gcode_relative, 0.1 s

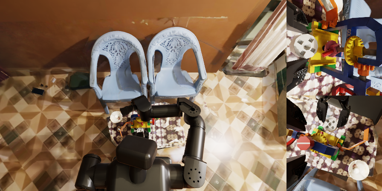R 401 16 303, 0 1 -100, 90 44 1, 55. L 307 14 125, 76 7 -64, 11 -99 2, 59. Camera 35 -27 1405, 43 2 -90, 2 -100 -1

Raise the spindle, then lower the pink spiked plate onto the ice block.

T1 G91 G1 X0.0 Y0.2 Z-0.6 A-0.5 B-0.1 C-0.1 S14.8
T2 G91 G1 X0.0 Y0.0 Z0.0 A0.0 B0.0 C0.0 S17.2
